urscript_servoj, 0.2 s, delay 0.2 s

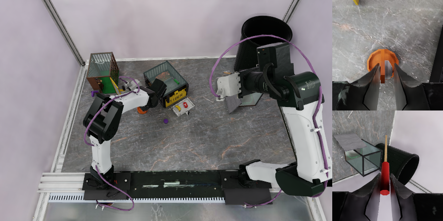R joints 18 72 106 -79 -6 -86, 267 -236 401, 65 33 -69, 68 16 72, 14. L joints -33 114 74 -35 -44 -73, 387 166 48, 53 48 -70, 71 -70 5, 19. Camera -176 1 949, 50 4 -86, 0 -100 -4
servoj([0.3214, 1.2530, 1.8534, -1.3788, -0.1042, -1.5074]) # right
rq_move(214) # right
servoj([-0.5744, 1.9903, 1.2931, -0.6112, -0.7601, -1.2767]) # left
rq_move(196) # left

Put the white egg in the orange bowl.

rq_move(255) # right
servoj([-0.5716, 2.0347, 1.2950, -0.6090, -0.7621, -1.2756]) # left
rq_move(255) # left
